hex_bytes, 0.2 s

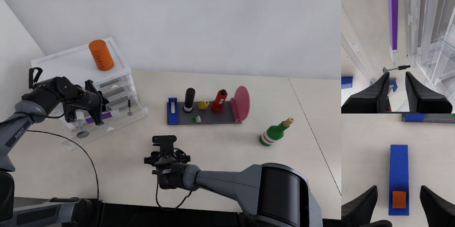R -10 651 210, -2 86 50, 100 0 4, 65. L -244 525 360, 23 89 39, -34 -30 89, 24. Camera 709, 1 85 53, 100 -1 0

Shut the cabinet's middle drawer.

8297FC8DE8037FE7FA54B7907627B878479E8E7894
